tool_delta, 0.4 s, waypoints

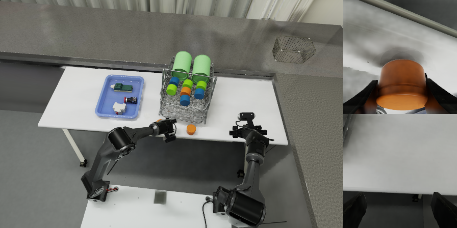R 367 808 414, 16 77 62, 98 -17 -5, 73. L -38 973 522, -16 85 51, -94 3 -35, 51. Camera 1011, 2 85 52, 100 -2 0

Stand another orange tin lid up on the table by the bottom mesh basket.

R500500499500500501501 L505508505496501498489
